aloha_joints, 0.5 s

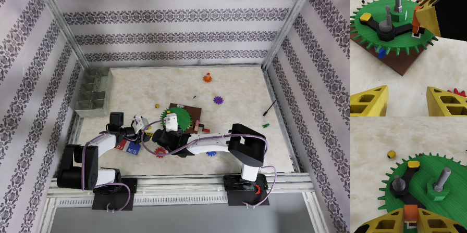R joints 71 104 60 -6 51 42, 263 46 113, 86 13 -49, 15 -99 0, 11. L joints -4 76 23 2 54 39, 244 144 84, 29 -84 -46, -93 -37 9, 36. Camera -177 22 957, 50 0 -87, -2 -100 -1
[-0.063, 1.321, 0.401, 0.032, 0.940, 0.676, 0.38, 1.241, 1.824, 1.050, -0.099, 0.886, 0.732, 0.12]

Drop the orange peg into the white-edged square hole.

[-0.063, 1.321, 0.401, 0.032, 0.940, 0.676, 0.38, 1.231, 1.801, 1.008, -0.058, 0.841, 0.675, 0.00]
